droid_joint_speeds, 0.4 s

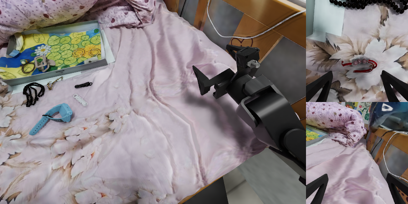R joints -6 39 36 -131 -9 -18 29, 492 -131 140, 91 42 -5, 41 -85 33, 99. L joints 91 -83 -113 76 71 -56 -60, 415 549 37, -8 -2 -100, -78 -62 8, 83. Torso joints 220. Base. Camera 218 27 401, 48 0 -87, 0 -100 0

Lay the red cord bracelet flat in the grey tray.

[0.00, 0.00, 0.00, 0.00, 0.00, 0.00, 0.00, 0.01, 0.00, 0.00, -0.01, 0.02, 0.00, 0.00, 0.00, 0.16, 0.000, 0.000, 0.000, 0.000]
